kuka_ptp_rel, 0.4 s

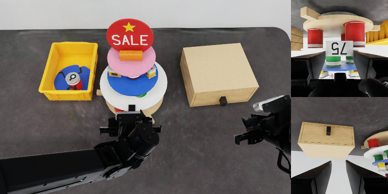R joints 4 45 46 -45 -7 -7, 254 -268 204, 68 18 -71, -25 97 0, 24. L joints -58 97 48 8 -51 -34, 322 41 107, 90 1 -43, 0 100 1, 49. Camera 6 -3 734, 51 0 -86, -1 -100 -1

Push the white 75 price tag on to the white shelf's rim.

L: PTP_REL {A1 1.14, A2 0.81, A3 0.82, A4 0.84, A5 0.85, A6 1.11}
L: GRIP(6.9)
